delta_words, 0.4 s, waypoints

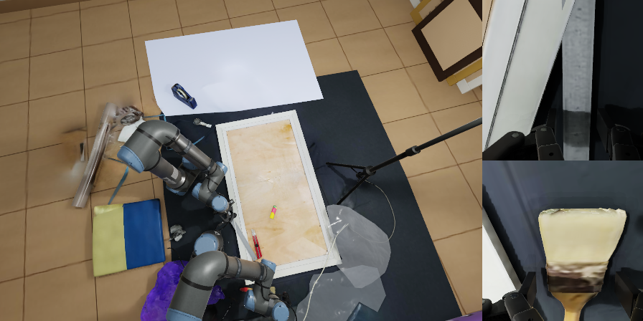R 127 1417 -359, -14 99 1, -8 0 -100, 74. L -102 1408 110, 2 100 1, -85 2 -53, 40. Camera 1435, 0 96 28, 100 0 0

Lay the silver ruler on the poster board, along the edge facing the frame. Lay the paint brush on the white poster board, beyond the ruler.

R left 1 down 5 tipaway 0 open 1 L down 5 close 1
